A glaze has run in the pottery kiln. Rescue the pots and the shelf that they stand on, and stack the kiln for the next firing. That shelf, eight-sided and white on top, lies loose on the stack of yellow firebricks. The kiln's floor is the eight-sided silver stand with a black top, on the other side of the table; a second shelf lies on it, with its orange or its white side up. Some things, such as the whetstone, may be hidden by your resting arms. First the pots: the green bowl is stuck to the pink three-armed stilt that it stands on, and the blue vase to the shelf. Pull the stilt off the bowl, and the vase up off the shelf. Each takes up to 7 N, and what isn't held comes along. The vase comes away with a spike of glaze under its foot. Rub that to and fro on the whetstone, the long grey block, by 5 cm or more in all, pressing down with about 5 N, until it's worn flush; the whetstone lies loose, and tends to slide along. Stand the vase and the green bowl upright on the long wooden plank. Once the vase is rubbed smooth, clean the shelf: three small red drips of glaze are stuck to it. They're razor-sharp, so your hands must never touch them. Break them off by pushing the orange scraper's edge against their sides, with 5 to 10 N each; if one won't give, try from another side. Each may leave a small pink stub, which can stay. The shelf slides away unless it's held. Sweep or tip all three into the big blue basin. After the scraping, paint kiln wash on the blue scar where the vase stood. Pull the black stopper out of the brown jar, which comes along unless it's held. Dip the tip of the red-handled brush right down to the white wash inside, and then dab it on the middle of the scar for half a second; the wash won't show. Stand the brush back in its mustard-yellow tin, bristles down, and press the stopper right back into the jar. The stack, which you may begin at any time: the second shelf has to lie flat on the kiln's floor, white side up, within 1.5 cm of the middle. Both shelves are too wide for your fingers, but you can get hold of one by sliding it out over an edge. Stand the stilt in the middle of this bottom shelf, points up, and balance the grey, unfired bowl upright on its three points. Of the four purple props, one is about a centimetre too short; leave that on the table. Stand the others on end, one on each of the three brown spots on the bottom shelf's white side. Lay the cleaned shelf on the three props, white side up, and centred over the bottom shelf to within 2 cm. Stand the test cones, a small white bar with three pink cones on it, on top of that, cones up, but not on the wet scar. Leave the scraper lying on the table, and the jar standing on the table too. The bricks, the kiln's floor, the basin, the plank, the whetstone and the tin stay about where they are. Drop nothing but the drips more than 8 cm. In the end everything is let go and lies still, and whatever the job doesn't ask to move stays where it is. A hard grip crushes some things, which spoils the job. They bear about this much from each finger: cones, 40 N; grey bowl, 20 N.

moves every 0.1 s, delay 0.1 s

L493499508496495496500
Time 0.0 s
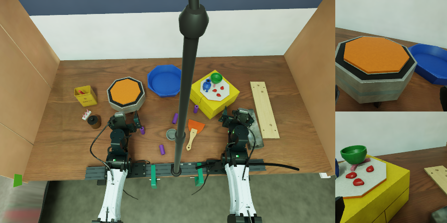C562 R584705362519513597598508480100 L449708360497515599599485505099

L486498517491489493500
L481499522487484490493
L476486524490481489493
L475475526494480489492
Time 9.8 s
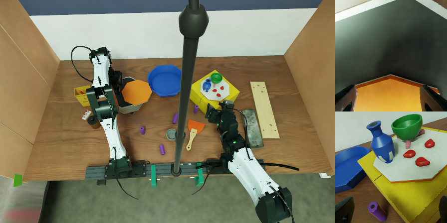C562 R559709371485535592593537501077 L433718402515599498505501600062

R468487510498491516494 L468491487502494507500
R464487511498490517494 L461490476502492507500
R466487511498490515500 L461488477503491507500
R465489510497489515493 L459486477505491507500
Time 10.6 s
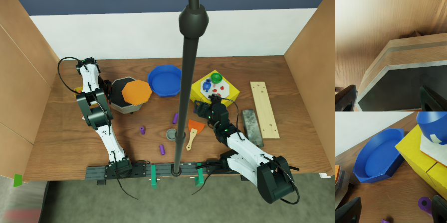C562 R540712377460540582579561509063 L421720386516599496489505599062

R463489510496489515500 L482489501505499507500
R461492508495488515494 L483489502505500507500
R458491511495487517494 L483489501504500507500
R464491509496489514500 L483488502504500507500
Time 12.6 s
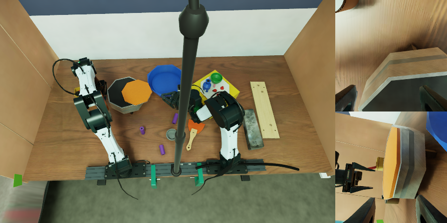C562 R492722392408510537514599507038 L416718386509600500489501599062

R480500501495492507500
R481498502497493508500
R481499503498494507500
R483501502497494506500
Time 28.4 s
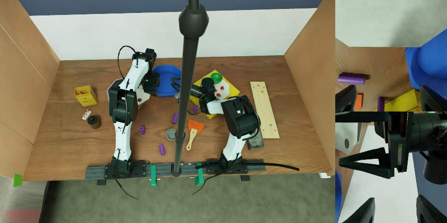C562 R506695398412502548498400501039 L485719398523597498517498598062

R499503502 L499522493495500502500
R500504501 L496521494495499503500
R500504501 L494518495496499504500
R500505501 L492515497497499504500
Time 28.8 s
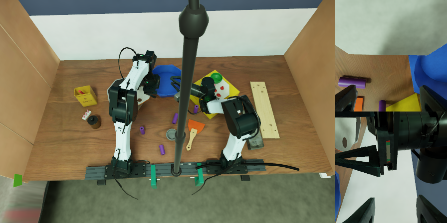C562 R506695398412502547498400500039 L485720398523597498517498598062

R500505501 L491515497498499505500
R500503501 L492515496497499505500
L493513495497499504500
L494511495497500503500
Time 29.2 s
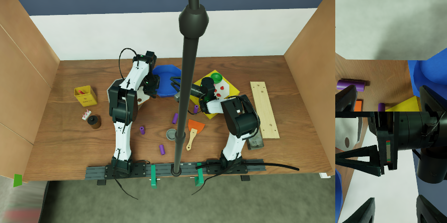C562 R506696398412502547498400501039 L484721398521598499517498598062

L495511495497500503500
L495511495497500503500
L495511495497500503500
L496509497497500503500
L497506498
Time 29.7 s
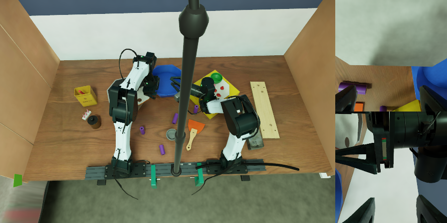C562 R506696398412502547498400501039 L483723397520598497517499598062

L498505499
L499505499
L500505499
L500504500
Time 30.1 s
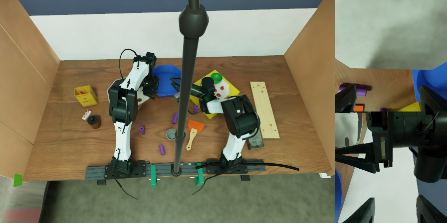C562 R506696398412502547498400501039 L483723397519598497517500598062

L500503500
hold
hold
hold
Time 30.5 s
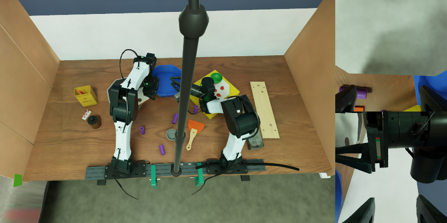C562 R506696399412502547498400501039 L483725397518598496517501598062

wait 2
L501498501
L501498501
L501498501
L501498501
L501498502
L496499502502500502500
L492498503502500504500
L488499502502500506500
L486498503503501506500
L483498503503501508500
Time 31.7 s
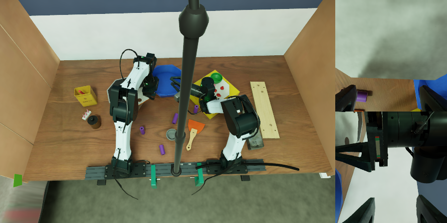C562 R506696399412502547498400501039 L481725397514599497517501598062

L480498503503500509500
L479498502503500510500
L477498502503500511500
L474497502503500512500
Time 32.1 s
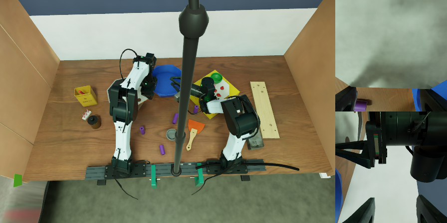C562 R506696399412502547498400501039 L477725398507600498518500598061

L473497501503500513500
L472497501503500513500
L472496500503499513500
L477496499502499510500
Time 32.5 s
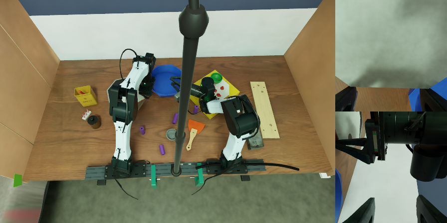C562 R506696399412502547498400501039 L472725399497600501518500598061

L477496498502499510500
L478497498501500509500
L478497497501500509500
L479497497501500509500
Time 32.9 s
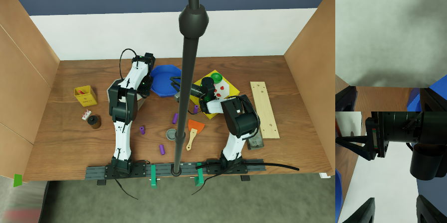C562 R506696399412502547498400501039 L468725400491600502518500598061

L480497496501500509500
L480497496501500509500
L481498495501499508500
L483497495501499506500
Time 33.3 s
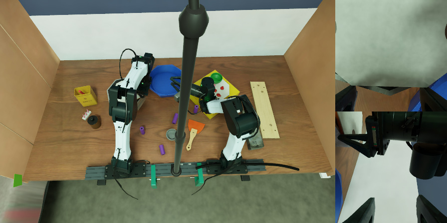C562 R506696399412502547498400501039 L465725401485599503518500598061

L486497495500499505500
L488496496501500504500
L490495497501500503500
L491496496501500503500
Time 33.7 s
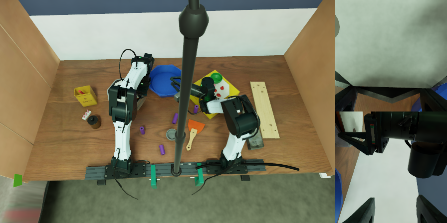C562 R506696399412502547498400501039 L464725400483599502518501598061

L491496496
L492496496
L494496498
L497496500
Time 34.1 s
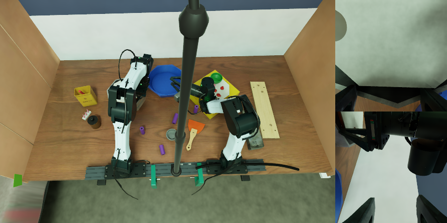C562 R506696399412502547498400501039 L462725399481598502518501598061

L500497500
L501498500
hold
L502500500
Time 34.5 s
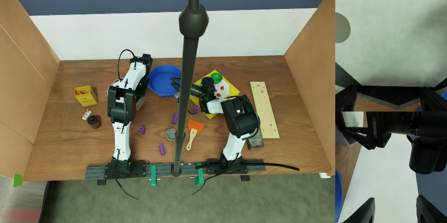C562 R506696399412502547498400501039 L461724399480598503518501598061

L503501501
L503501500
L503501501
L503501500
L502500500
L502500500
R515502500492503502505 L507497501500500497500
R530505500484505505505 L511494502500500495500
R539500499479506507508 L514493501500500493500
R540494494477505509506 L516492501500500492500
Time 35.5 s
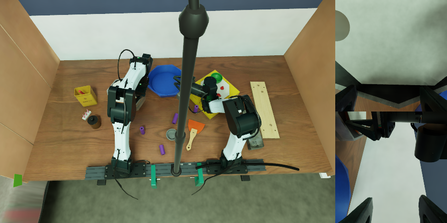C562 R514698401415507552500401514046 L462724399482598503518501598061

R536486493478504510507 L518481499500500491500
R535484493478504511505 L519470499499500491500
R534481494479504511507 L516473503501500492500
R534477496480504511505 L512484506503499494500
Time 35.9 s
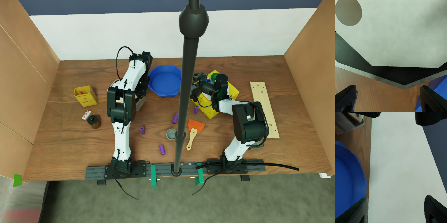C562 R527695402419513557511408537055 L465718398489599501518501598061

R533475496481504511507 L509495503501499496500
R533472497482504510505 L507496502
R533474496482503510507 L506496502
R533475497482503510505 L506496502
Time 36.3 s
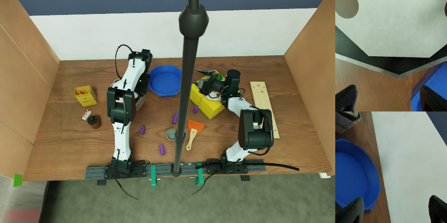C562 R540692403422522559523422558063 L466717398491600501517501598061

R533480498482503510508 L505496502
R533484498482503510506 L504498502
R533490500482503510507 L503500501
R534496502482503510505 L502501500
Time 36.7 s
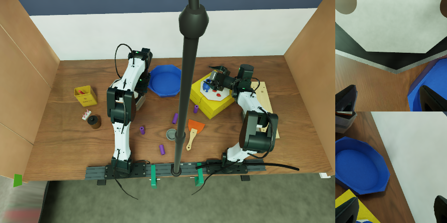C562 R554689404425529559535442574073 L467716399492600502517499599061

R533504504481503510507 L501502500
R532509504481504509505 L500502500
R529512504483503508505 L500502500
R526513505485503508500 L500502500
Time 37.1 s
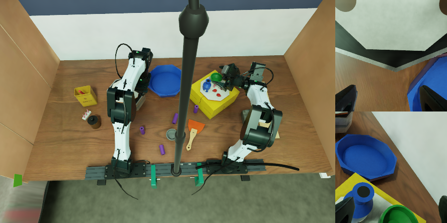C562 R566693406426537556547469583080 L467716398492600502517499599061

R516509504492501505500 L500502500
R511511503492501505500 L500502500
R509510502492501505500 L499503500
R510513503491501505500 L499503500
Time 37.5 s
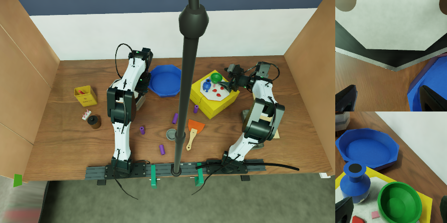C562 R572698407426541554551483584082 L467716398492600502517499599061

R507509502494500504500 L499503500
R504507502496500503500 L500503500
R503506502496500503500 L500502500
R503507502495501503500 L500502500
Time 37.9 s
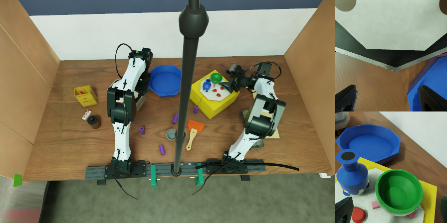C562 R574701408426543551553491584082 L467716398492600502517499599061

R503508502495501503500
R503508502495501503500
R504508502495501503500
R504509502494502503500
